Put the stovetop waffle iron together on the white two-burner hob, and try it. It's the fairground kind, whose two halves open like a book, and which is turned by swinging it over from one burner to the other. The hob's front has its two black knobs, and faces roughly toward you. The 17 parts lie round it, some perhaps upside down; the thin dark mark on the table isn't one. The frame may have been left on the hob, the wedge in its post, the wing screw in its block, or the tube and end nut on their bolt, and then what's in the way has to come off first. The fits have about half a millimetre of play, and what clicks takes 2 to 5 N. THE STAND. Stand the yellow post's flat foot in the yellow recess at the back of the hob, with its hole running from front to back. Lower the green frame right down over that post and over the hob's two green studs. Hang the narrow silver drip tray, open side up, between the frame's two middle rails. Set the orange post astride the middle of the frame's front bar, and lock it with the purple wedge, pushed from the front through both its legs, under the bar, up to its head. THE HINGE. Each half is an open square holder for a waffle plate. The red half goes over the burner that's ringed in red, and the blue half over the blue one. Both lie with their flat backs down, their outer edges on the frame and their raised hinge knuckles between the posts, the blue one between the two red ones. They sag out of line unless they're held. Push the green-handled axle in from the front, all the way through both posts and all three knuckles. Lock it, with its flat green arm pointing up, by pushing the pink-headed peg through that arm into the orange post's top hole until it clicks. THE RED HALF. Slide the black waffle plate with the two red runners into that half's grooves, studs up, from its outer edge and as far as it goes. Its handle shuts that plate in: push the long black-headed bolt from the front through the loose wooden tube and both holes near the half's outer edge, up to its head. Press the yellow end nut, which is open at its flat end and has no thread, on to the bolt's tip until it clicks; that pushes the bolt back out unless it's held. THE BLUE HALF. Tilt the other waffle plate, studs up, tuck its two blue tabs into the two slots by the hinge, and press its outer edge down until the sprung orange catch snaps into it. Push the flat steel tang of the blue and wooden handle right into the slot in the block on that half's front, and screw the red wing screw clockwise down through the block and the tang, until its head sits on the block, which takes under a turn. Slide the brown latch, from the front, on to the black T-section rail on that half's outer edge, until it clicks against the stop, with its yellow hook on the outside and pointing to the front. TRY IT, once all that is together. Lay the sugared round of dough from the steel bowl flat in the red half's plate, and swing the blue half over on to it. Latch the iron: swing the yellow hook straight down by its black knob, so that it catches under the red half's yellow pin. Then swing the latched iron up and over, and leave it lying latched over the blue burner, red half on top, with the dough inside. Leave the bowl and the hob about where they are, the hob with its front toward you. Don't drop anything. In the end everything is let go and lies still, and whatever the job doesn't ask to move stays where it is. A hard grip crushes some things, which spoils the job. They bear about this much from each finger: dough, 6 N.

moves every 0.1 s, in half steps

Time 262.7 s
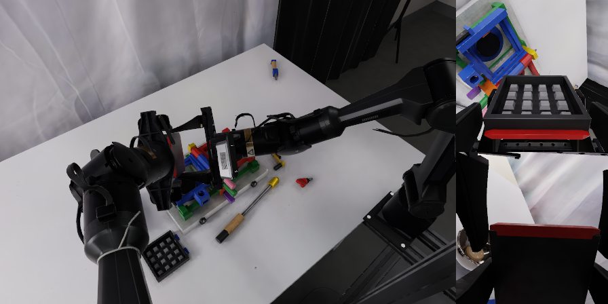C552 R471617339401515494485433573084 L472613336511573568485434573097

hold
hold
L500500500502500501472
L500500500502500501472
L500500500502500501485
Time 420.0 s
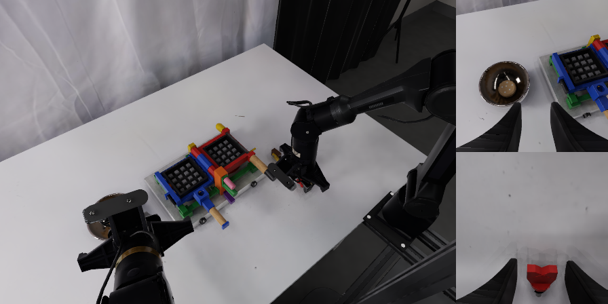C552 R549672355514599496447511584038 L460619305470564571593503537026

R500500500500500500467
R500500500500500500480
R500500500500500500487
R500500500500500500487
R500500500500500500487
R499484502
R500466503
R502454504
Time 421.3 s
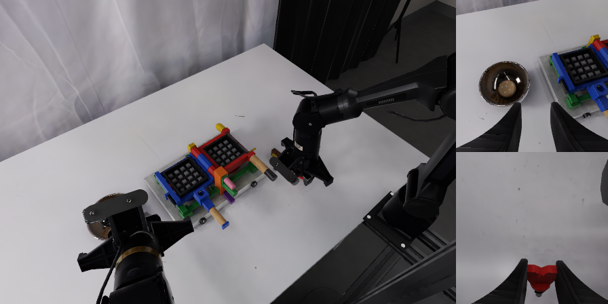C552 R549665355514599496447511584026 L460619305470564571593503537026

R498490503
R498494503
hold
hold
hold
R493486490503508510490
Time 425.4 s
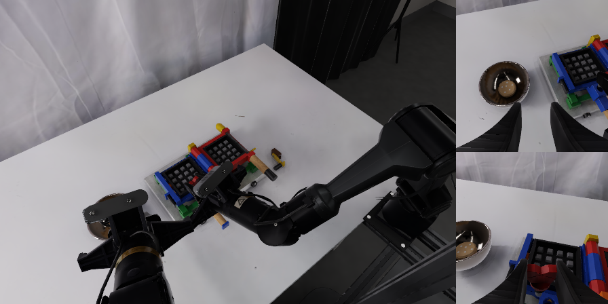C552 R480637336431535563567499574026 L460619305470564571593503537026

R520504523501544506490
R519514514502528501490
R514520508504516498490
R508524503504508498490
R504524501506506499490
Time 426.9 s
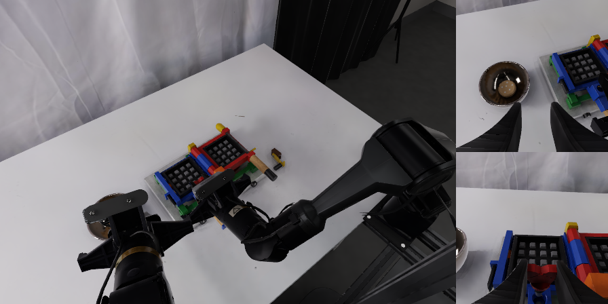C552 R482641338442533574579500562026 L460619305470564571593503537026

hold
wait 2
R501506498
R501512498
R501516498
R501518498
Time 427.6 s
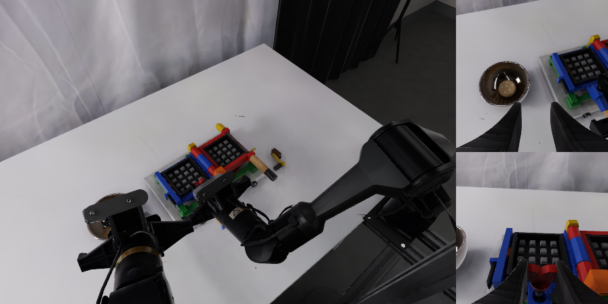C552 R482643338442533574579500562026 L460619305470564571593503537026

R500518500
R500518500
R500512500
R500506500
hold
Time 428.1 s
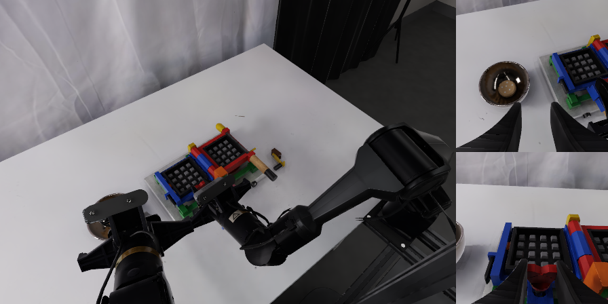C552 R482645338442533574579500562026 L460619305470564571593503537026

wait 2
R502502501
R503506500
R502510501
R500510500
R500512500
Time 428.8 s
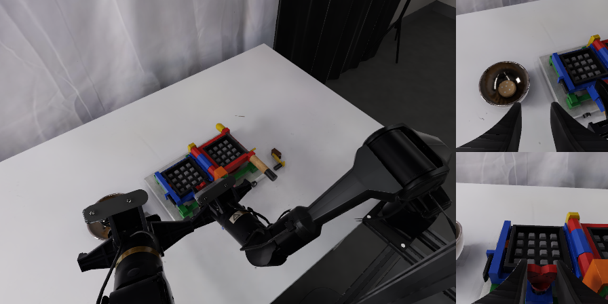C552 R482646338442533574579500562026 L460619305470564571593503537026

R498512499
R498508499
R500506500
hold
hold
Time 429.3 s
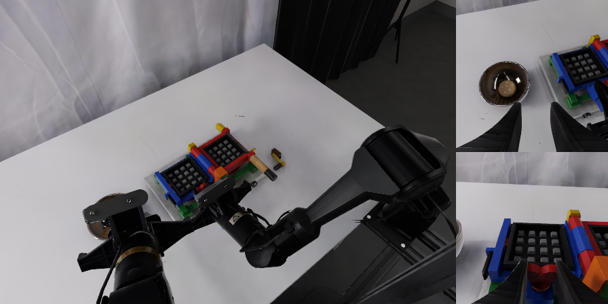C552 R482647338442533574579500562026 L460619305470564571593503537026

R500502500499498502514
R500502500500498500512
R500502500500498500508
hold
hold
hold
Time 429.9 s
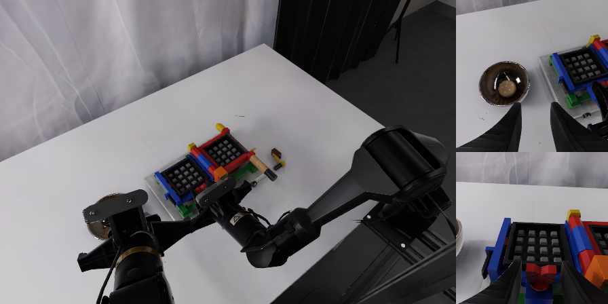C552 R483648338441532574578500562037 L460619305470564571593503537026

R509490484
R522480471497500500500
R510452480491494508500
R496424499488490513500
R489432512488490513500
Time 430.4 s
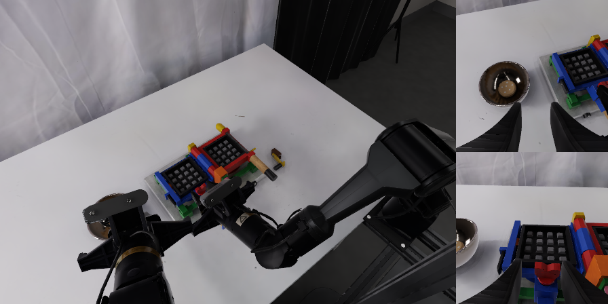C552 R483641334436534569575506566037 L460619305470564571593503537026

R483428520489488514500 L501492508494506501500
R480424523491484516500 L505486516488512503500
R478414526490482517500 L508478523481516506500
R483434520494486515500 L505486516485512504500
R490432520495484514500 L507494520482514504500
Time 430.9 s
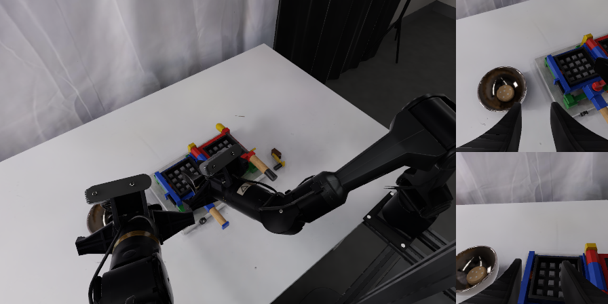C552 R479628338426531560567517573037 L461615308473567570595507530026

R493426522495482516500 L509496524479518504500
R494412528493478520500 L512494531475522506500
R503404530494476521500 L513496532474524508500
R511404528496472519500 L514502531474524508500
R517410528497472518500 L513504530475524506500
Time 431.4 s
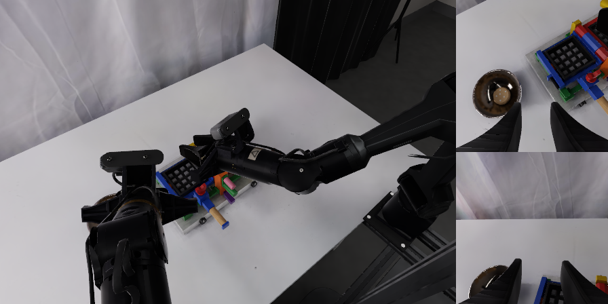C552 R479612343415524546552527581037 L463615314480576562598515514026

R534420525500472513500 L513506530475524506500
R549428524502470507500 L516510529474526508500
R559434522504470505500 L517512530475526506500
R570454520504474498500 L517514528475526506500
R580474520506478492500 L517516528475526506500
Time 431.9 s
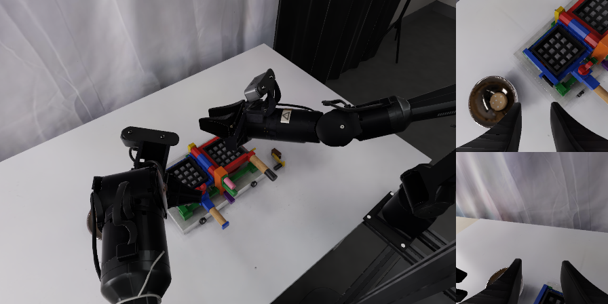C552 R490600348407521528534527590037 L466616321486583553598521494026

R586490519508482486500 L517516528475526506500
R559494514506488489500 L511512518482518504500
R559504514505494486500 L512514517482518504500
R566512519505498484500 L514518521482520504500
R580518523504498481500 L516520525479526504500
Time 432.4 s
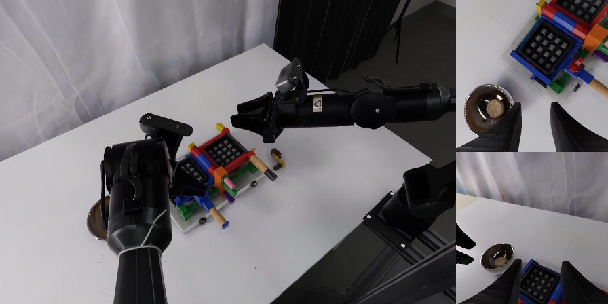C552 R505602352408531522530521593037 L469619325490589545595522477026

R556510515505500486500 L512516517484520505500
R555514516506502485500 L514518515482520504500
R562520521506506482500 L518520519482520504500
R577526528506508479500 L519526522479524504500
R556516519504506485500 L515520514483518502500
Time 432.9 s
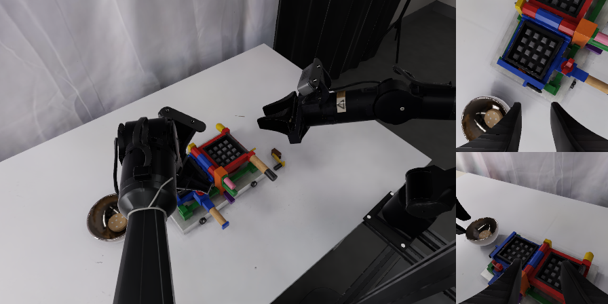C552 R518608356413543525533513593037 L472623330493593537590522461026

R556518519505508486500 L513522512483520502500
R562520521504510485500 L516526515480522503500
R577528528504514481500 L521530518479526504500
R554518521502510487500 L516524512483520502500
R556520519502512487500 L519528512482522501500
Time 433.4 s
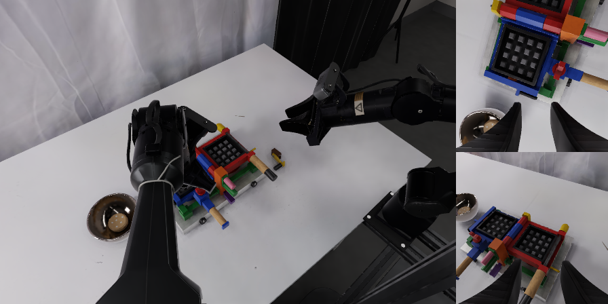C552 R530614359421553531540506591037 L475627333496596529582519447026

R562520524504514485500 L520534513480524503500
R566522525505516484500 L522538514479526502500
R559520522504514485500 L524544511476528502500
R545514516503512490500 L523544510479526502500
R536508515502510494500 L522542507479524502500
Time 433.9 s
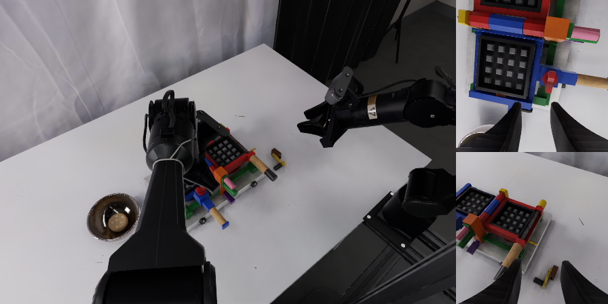C552 R541619363431561539548499588037 L479635337498598518572513432026

R527502510502508497500 L519534504483518500500
R515498506 L514528501486516499500
R508494503 L511524498487512500500
R503492502 L510522497488510499500
R502492501 L511520498488510499500
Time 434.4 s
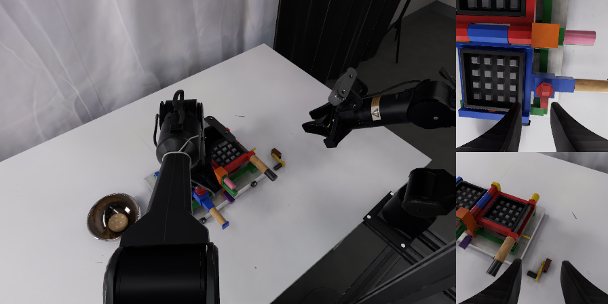C552 R544620364433562541550497587037 L482640338499599512565510425026

R502492501 L510520497488510499500
R502492501 L510518497488510499500
R499494502 L510516497488508499500
R499496502 L508510496491504498500
R497496500 L505506496493502500500
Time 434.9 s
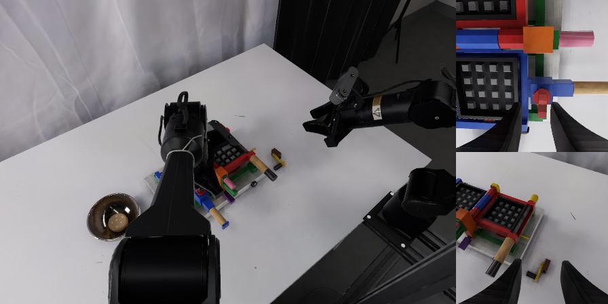C552 R544620364433561541550497586037 L483643338499600509562508422026

R498496499 L504502495493502500500
R498496499 L504502495493502500500
L502502497493502500500
L501502496493500500500
L501502496494500498500
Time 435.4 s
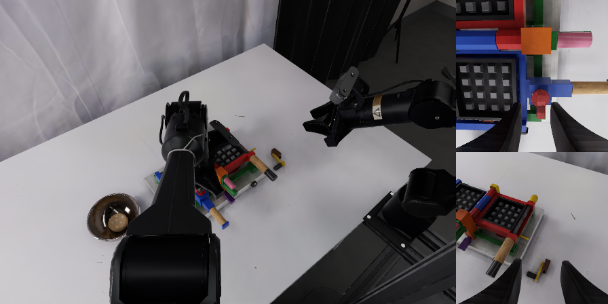C552 R544619364433561542551497586037 L483644338499600508561507421026

hold
hold
hold
hold
hold
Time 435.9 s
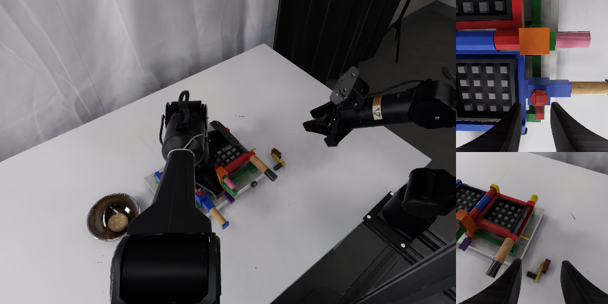C552 R544619364433561542551498586037 L483644338500600507561506421026

hold
hold
L500510497497502500492
L500518497494504501492
L500522497494506501495
L500518497494504501500
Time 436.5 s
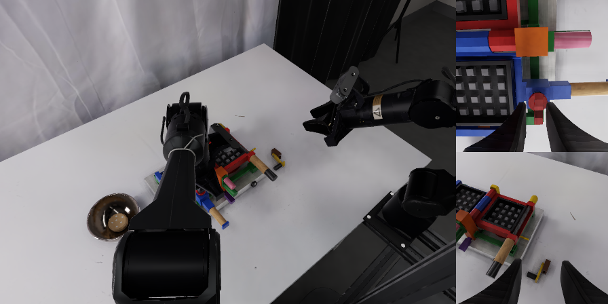C552 R544619364433561542551498586037 L484646338500600505560504420018

L500516497
L501518498
L500520500497502500500
L498520499
L498514499
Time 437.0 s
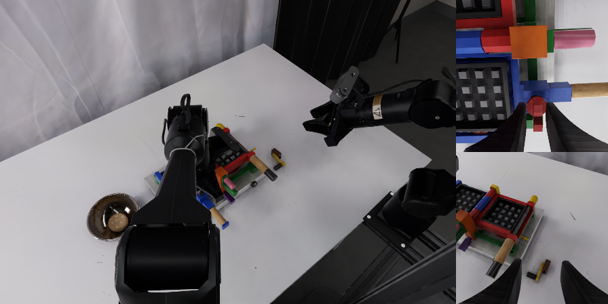C552 R544619364433561542551498586037 L484648337500600503559502419018

L499510502
L499508502
L499506502
L499506502
L499506502
L500504500
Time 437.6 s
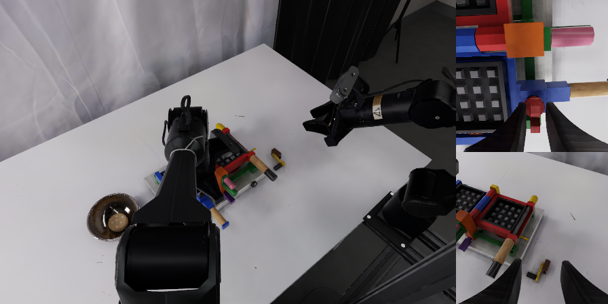C552 R544619364433561542551497586037 L484649337500600501559501419018

hold
L499500504
hold
hold
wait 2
L500498500500500500492
